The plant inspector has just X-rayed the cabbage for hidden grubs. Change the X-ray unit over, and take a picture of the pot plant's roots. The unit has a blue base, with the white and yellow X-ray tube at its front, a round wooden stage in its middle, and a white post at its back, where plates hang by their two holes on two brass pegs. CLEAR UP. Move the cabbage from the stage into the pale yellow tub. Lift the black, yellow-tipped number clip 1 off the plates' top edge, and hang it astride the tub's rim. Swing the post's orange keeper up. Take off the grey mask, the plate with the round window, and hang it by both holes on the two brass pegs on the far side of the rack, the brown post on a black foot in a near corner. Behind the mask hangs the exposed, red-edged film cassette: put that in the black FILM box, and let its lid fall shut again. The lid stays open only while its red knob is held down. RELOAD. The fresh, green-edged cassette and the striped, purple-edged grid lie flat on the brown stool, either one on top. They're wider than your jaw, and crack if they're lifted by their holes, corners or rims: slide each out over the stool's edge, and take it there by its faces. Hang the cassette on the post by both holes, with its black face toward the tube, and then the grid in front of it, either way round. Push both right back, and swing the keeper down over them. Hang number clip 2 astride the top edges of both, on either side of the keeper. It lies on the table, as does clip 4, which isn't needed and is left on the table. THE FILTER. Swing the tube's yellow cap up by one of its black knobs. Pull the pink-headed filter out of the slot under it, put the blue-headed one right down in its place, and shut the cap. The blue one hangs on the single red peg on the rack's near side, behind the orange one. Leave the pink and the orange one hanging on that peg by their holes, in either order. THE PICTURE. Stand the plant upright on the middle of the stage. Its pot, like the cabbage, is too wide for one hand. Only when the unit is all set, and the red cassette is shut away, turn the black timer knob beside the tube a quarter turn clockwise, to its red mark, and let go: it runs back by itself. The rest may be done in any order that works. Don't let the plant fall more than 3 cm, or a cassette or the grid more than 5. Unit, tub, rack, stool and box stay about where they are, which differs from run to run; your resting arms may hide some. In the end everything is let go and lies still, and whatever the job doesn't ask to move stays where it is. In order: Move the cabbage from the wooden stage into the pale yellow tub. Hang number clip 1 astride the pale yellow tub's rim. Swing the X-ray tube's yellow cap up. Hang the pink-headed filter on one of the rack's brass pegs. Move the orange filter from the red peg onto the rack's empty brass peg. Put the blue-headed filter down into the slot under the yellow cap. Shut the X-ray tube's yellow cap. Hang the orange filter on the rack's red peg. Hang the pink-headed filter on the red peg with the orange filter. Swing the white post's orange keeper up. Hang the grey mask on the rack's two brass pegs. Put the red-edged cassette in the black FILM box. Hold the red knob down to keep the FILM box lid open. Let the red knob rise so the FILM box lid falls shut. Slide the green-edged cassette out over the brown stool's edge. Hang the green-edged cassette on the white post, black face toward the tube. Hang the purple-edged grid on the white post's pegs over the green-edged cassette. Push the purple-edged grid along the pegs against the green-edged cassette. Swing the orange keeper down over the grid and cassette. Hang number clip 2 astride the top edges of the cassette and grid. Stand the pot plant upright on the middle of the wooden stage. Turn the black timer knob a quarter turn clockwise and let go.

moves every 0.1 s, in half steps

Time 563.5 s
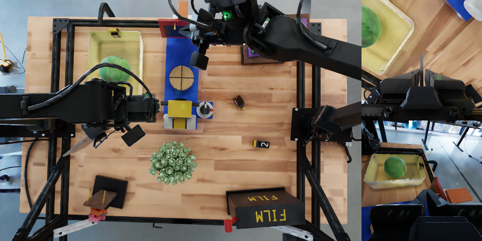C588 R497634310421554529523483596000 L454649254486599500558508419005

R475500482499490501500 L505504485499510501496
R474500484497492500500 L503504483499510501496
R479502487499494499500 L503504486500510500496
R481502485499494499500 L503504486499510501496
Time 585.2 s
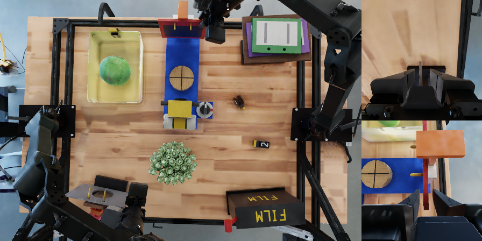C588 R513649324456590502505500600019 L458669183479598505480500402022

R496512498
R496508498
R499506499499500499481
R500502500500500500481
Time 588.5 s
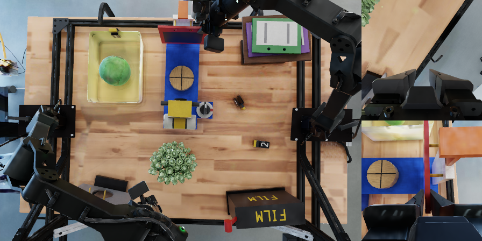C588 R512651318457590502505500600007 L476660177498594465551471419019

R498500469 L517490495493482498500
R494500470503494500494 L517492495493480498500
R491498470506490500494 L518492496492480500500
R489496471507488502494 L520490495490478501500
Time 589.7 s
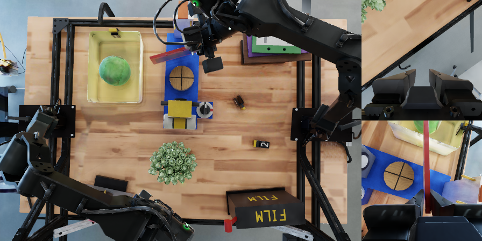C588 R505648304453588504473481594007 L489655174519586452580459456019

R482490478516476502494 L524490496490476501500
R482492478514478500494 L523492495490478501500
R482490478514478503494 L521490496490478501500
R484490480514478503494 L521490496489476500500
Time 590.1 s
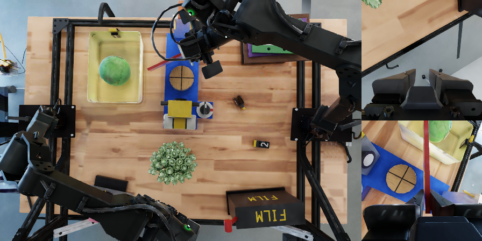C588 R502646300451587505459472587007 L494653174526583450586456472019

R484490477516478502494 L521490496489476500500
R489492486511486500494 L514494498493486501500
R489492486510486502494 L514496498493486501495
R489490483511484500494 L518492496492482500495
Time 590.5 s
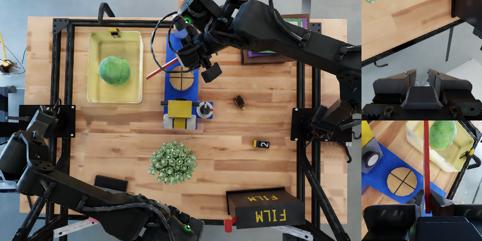C588 R499645297450586507450465579007 L498651173533580449588455486016

R485488476516478502494 L523490498489478500500
R489492483510486502494 L514492498492486500500
R491492484510486502494 L511494497493486501500
R489490480511484500494 L516494496490484501500
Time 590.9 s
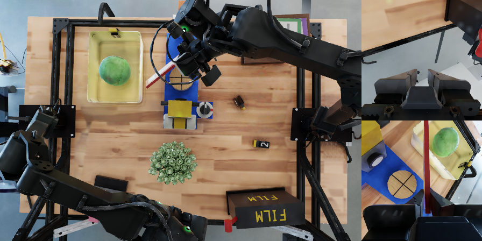C588 R497643294448585507442459570007 L501650173539577449589454499015

R485488476514482500494 L520490498489480500500
R488492481510486502494 L516494499492484500500
R489492480510486502494 L516494499492484500500
R489490477513484502494 L516492496490484501500
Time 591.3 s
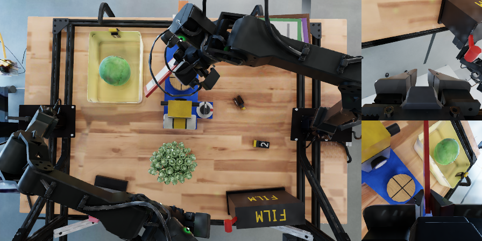C588 R494641290447584508435453560007 L505648172545573449588454513015

R488486473514482500494 L517492495490482501500
R489488477513484502494 L517492498492484500500
R491488476513486502494 L516494499490486498500
R492490474511486500494 L517494500489484500500
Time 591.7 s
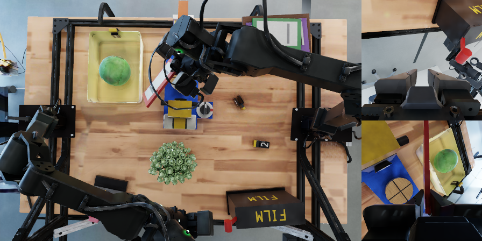C588 R492639285445583510429448548007 L508647172551570450586455526015

R491488473511484500494 L516494499490484501500
R491486473513484502494 L516492499490484501500
R492488483508490503494 L511494497494490500500
R493490481507490502494 L511494497493490498500
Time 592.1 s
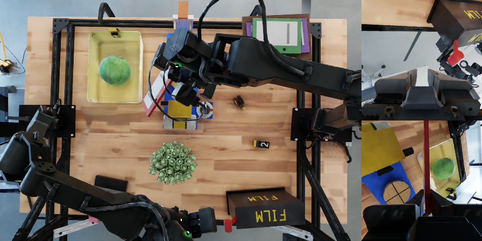C588 R491637280444582510426444537007 L511646171556567451583457536015

R495490477510490502494 L511496497492488500500
R492486472513488502494 L513496499492486500500
R492486472511488500494 L514492500492486500500
R492488474510488502494 L513496499492488500500
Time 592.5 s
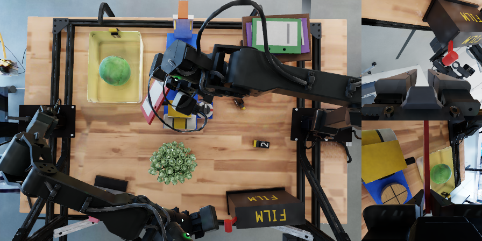C588 R489635275442581511423441527007 L514644171561564453579459546015

R495488474510490502494 L513494499492488500500
R496488473510490502494 L510496499493490498500
R498484472508492500494 L510498499493490498500
R499484473508492500494 L510496499493490498500
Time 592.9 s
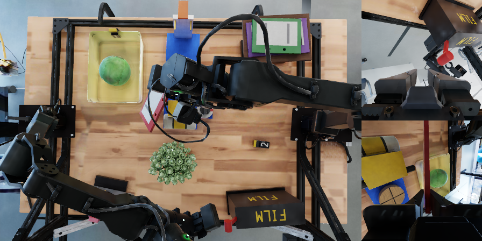C588 R488632270441580513422440518007 L516643171565561454574461554015

R498484472510492502494 L511494500493490498500
R498486472508492503494 L511496500493490501500
R498488477507492502494 L507496499494492500500
R501488477507494502494 L507496499494494500495
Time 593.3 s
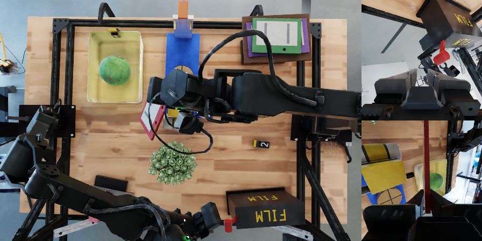C588 R488630265439578514422438510007 L518643171568559456571463560014

R501486477507496502494 L507498499494494500495
R502486473507496502494 L507498499494492500500
R502484473506496503494 L508498500493490498500
R503486475504498502494 L508496500493492498500
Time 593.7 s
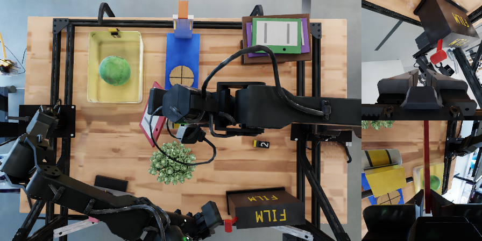C588 R488627260438577515423437505007 L520642171571556458567465566010

R502486473506498500494 L507496499494492500500
R504484472507496502494 L507498499494492500500
R503484475506496503494 L507496499494492500500
R506486475 L508498500494492500500
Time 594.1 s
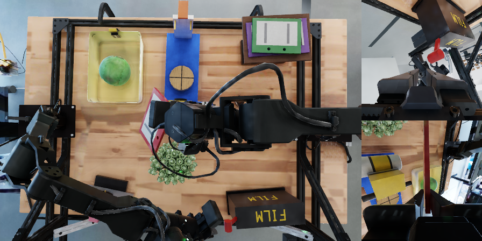C588 R489624255437576517423436501007 L521641171574554460563467571010

R508486476503502503494 L508498500496492498500
R508484476 L508496500493492498500
R508484473503502503494 L508496500493492498500
R509484475 L508500500494492500500
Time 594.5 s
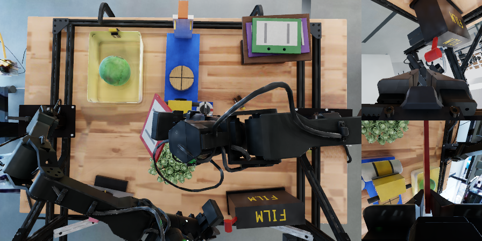C588 R491622250436575519424435501007 L523640171576552462558470575010

R509486475501502504494 L507498502494492500500
R509484475 L506496500493492498500
R509486475 L507498499493494498500
R511486476500504503494 L508500500494494500500
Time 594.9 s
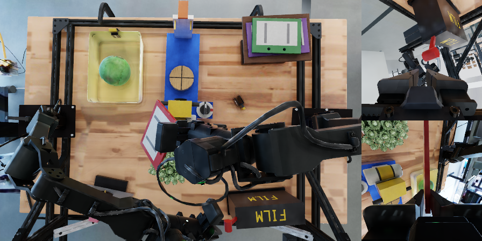C588 R492619245435573520425434501007 L524640171579549463554472579010

R513484479498506504494 L508496500494492500500
R515482478498508504494 L507496502494492497500
R516486476498506504494 L507498502493492498500
R516484476498506504494 L506500500493492498500
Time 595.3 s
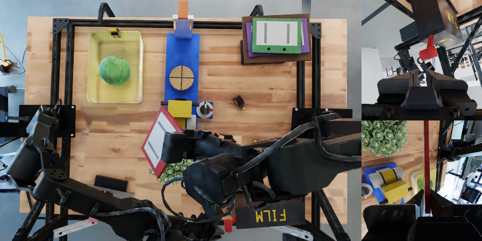C588 R495616241434572523427432505007 L526639172581547466549475583010

R515486478497506503494 L507496499493492498500
R515486478498506504494 L508496500494492500500
R513486479497506506494 L507498502494492500500
R515486481496508504494 L507496502493492498500
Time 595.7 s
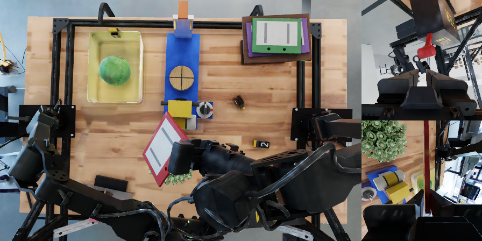C588 R498613236433570525429430509007 L527638172584545469544478587010

R519486482494510506494 L508498500492492497500
R519484482493510507494 L510498502492490497500
R519486482493510507494 L508498500493490498500
R519486482494510506494 L508498503493490498500
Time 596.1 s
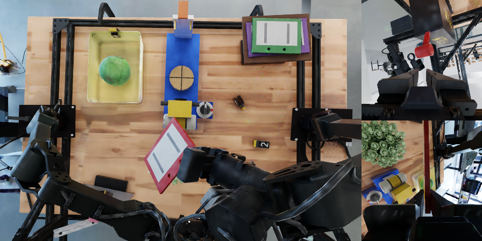C588 R502611233432569527433427517007 L529638172586542472538482591010

R520486481494510506494 L507498502492490497500
R513490488496506504494 L506498500493494498500
R514490489493508504494 L506500500494494500500
R519488491491510505494 L508498500493490498500
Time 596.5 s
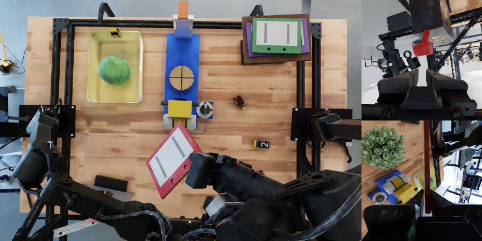C588 R505609230432568528437426524007 L531637172589539475533486593010

R522486485490512507494 L510498502489488497500
R522486485491512508494 L510498502489488497500
R520490486493512507494 L508498503492490497500
R522488488490512507494 L507498502494492497500
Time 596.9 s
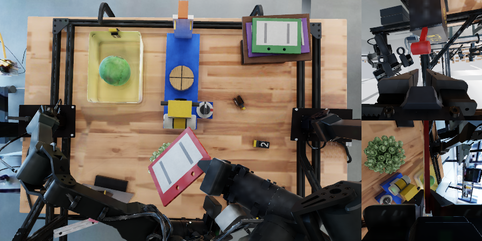C588 R509606227431566530443425533007 L533637173591536480525491597010

R524488488488512508494 L504498502496494498500
R526486487487514510494 L503498500496496498500
R523488486487514510494 L503500500496496498500
R514494492493510504494
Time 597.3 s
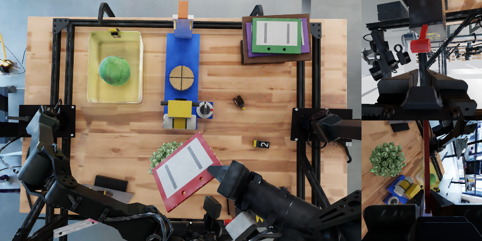C588 R514604224430564531451425544007 L533636173592534482521493597010

R516492493491510505494 L501502501
R521490493488512508494 L503500500497496500500
R526490489487514510494 L504500502497496500500
R523490489488512508494 L503500500496496498500
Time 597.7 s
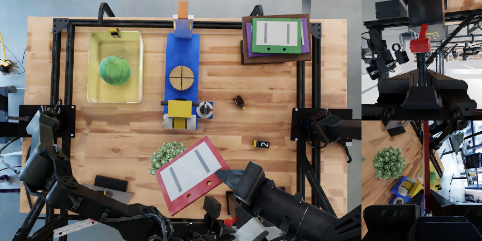C588 R518602223429563533459426553007 L534636174593533483519495598010

R523490489487512510494
R524490491484514509494 L501502501497496500500
R527488491483514511494 L503500500496496498500
R520492492487510507494
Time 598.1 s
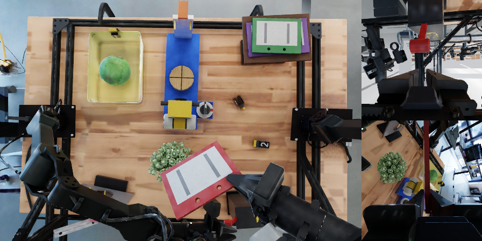C588 R523600221428561533469429563007 L535636174594532485517497599010

R519494493487512507494 L503500500497496500500
R523494492484514509494 L503500500497496500500
R529494489481514512494 L504500502496494498500
R519494493486510508494
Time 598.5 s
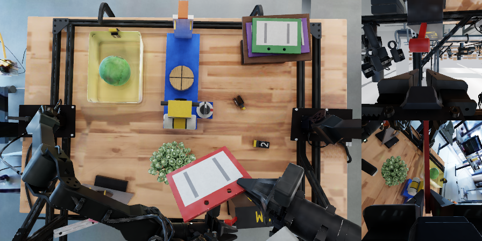C588 R527599219427560533479435573007 L535636174594531487514499599010

R517498495487508507494
R523496495483512508494
R527498491480514511494
R529496489479514509494
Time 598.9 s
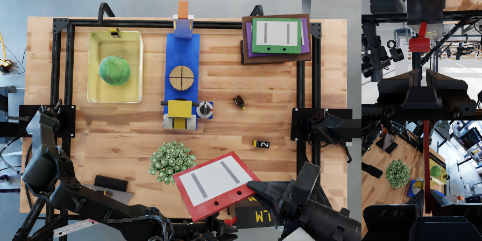C588 R532598217427560532489443581007 L535636174594531488513499599010

R529498489479514509494
R528500492479514509494
R518500496486508505494
R517502495487506504494
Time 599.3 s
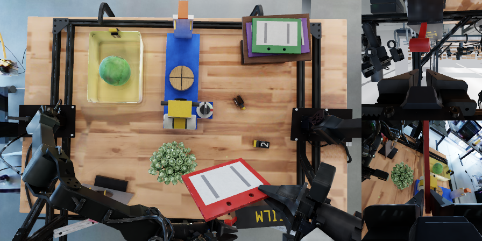C588 R536598216426560531499453588007 L535636174594531488513499599010

R523504492483508505494
R529506489479510507494
R520504492484508504494
R519506493486506502494
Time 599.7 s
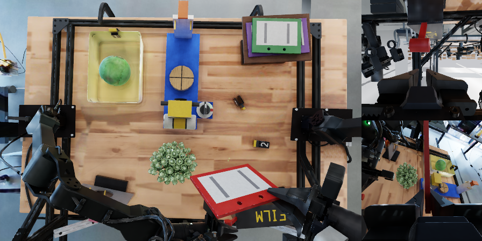C588 R541599214426561528506463593007 L535636174594531488513499599010

R523508492483508502494
R526510489480508502494
R526510489480508502494
R524512491483506500494
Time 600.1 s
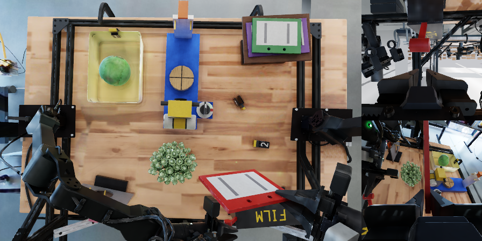C588 R545601212426563525512475596007 L535636174594531488513499599010

R524516488486502497494
R524518488486502497494
R523518489487502498494
R524518491486504497494
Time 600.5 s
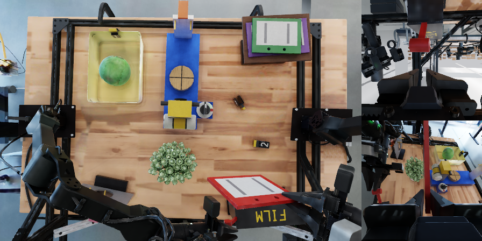C588 R550604210428566521513484598007 L535636174594531488513499599010

R520514492489502497494
R519516491492500494494
R520518489493500493494
R523520489493498493494
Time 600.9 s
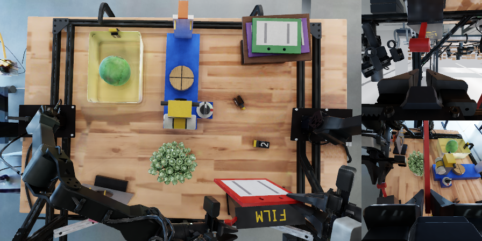C588 R554607208431570517514490598007 L535636174594531488513499599010

R523520489492498494494
R521520491493498493494
R520522489493498493494
R520520489492498491494
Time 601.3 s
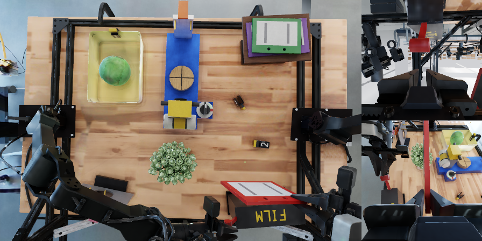C588 R559611206434574513512494599007 L535636174594531488513499599010

R517518492493498493494
R517518492496498493494
R520520492497496491494
R521520491496496490494
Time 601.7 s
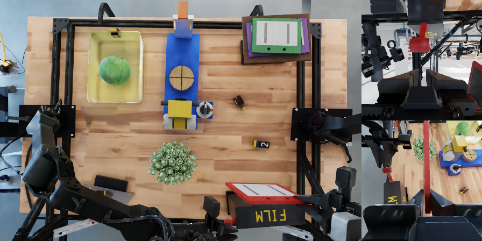C588 R562615205438578509510496599007 L535636174594531488513499599010

R521522491496494490494
R521522491496494490494
R521522491497494491494
R520520489497496491494
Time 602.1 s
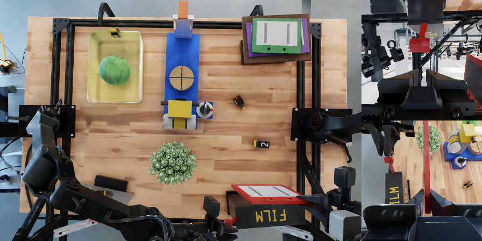C588 R567619203443582505506498600007 L535636174594531488513499599010

R513512493497498494494
R511512495499496496494
R514514495499494493494
R516516493499494493494
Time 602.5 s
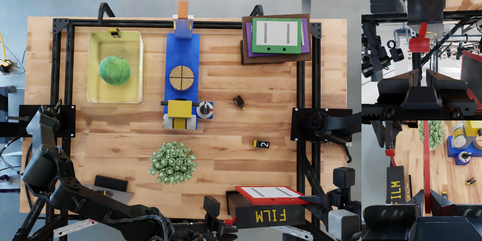C588 R569622202446584503504499600007 L535636174594531488513499599010

R514514495499494493494
R511514495500496494494
R511510495500496494494
R510510496500496494494
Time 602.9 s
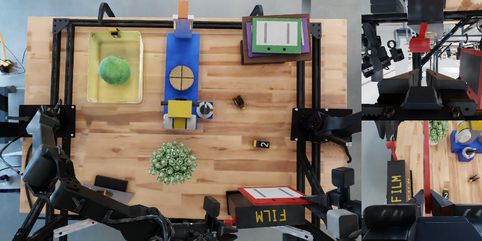C588 R572624201450586501501499600007 L535636174594531488513499599010

R510510496500496494494
R509510497
R509506497500496497494
R509506497
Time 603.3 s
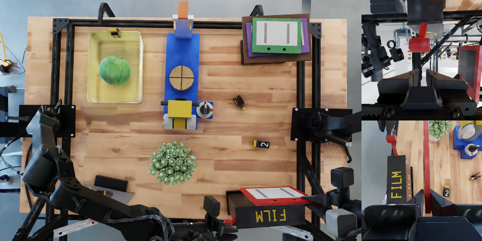C588 R573625201452588500499499600007 L535636174594531488513499599010

R506506497500496497494
R506506497
R506506497500498497494
R507506499499498496494
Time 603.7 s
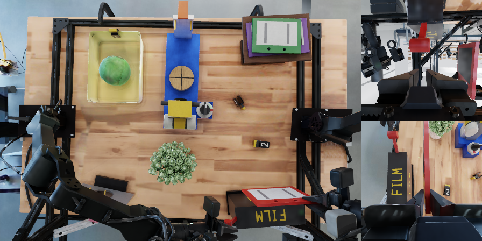C588 R575627200453589499497499600007 L535636174594531488513499599010

R504504499
R506504497500498497494
R506504497
R507506499500496497494
